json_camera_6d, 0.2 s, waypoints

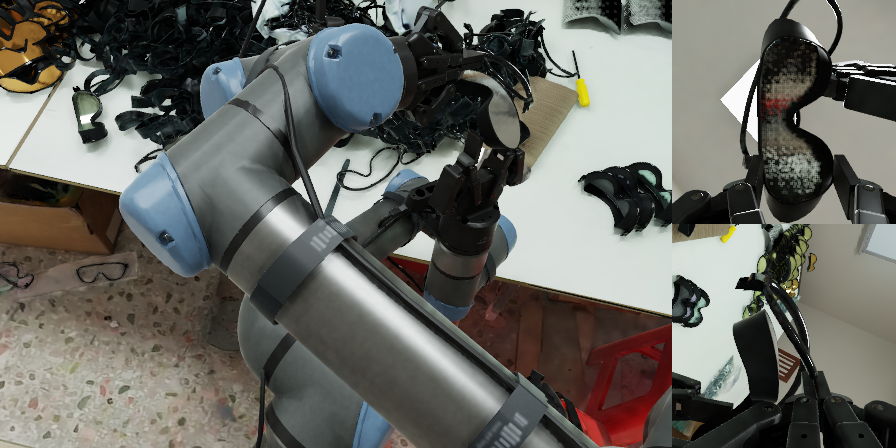R 155 -190 672, 81 -28 52, 5 -85 -53, 2. L 186 -107 694, 4 -74 -68, -85 33 -41, 49. Camera 997, 1 -48 -88
{"right": {"position": [0.155, -0.190, 0.672], "rotation": [-0.585, -0.452, 0.674, 0.046, -0.847, -0.529], "gripper": 0.002}, "left": {"position": [0.186, -0.107, 0.694], "rotation": [-0.526, -0.592, 0.611, -0.849, 0.328, -0.414], "gripper": 0.049}}

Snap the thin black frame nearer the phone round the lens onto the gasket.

{"right": {"position": [0.155, -0.192, 0.672], "rotation": [-0.583, -0.447, 0.678, 0.043, -0.851, -0.523], "gripper": 0.000}, "left": {"position": [0.186, -0.107, 0.694], "rotation": [-0.526, -0.592, 0.610, -0.849, 0.328, -0.413], "gripper": 0.010}}
